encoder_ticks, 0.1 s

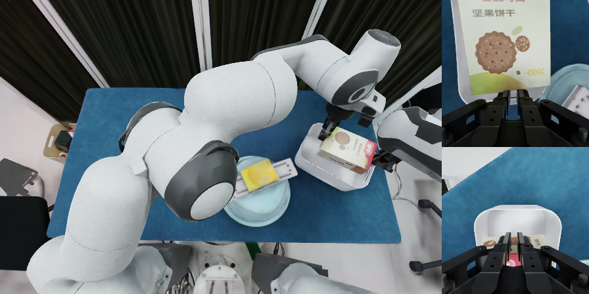R joints -10 -9 -18 -148 2 139 42, 391 -436 162, 3 7 -100, -90 43 1, 10. L joints -27 45 -28 -73 10 105 19, 459 -281 162, -23 1 -97, -87 45 21, 10. Camera 110 8 858, 36 4 -93, 10 -99 -1
1939,1947,1844,362,2072,3634,2520,10,1736,2561,1731,1216,2163,3247,2264,10

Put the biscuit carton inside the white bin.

1958,1956,1849,331,2132,3678,2513,10,1721,2606,1728,1254,2165,3254,2270,10
